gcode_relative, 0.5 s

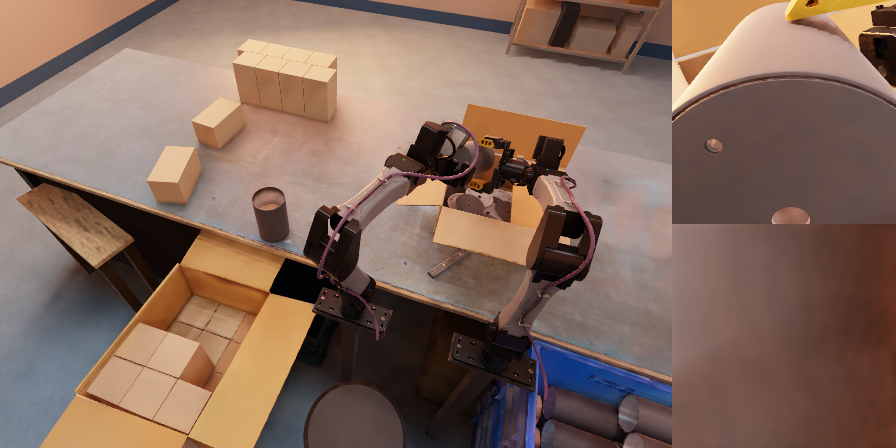R 409 -9 274, 26 94 -21, -49 -6 -87, 93. L 348 48 307, 81 -40 -43, -43 -90 2, 93. Camera -488 50 975, 60 23 -77, 36 -93 0

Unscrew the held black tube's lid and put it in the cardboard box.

T1 G91 G1 X0.0 Y0.0 Z0.0 A0.0 B0.0 C0.0 S59.5
T2 G91 G1 X0.1 Y0.5 Z0.6 A-8.8 B4.9 C4.3 S73.6
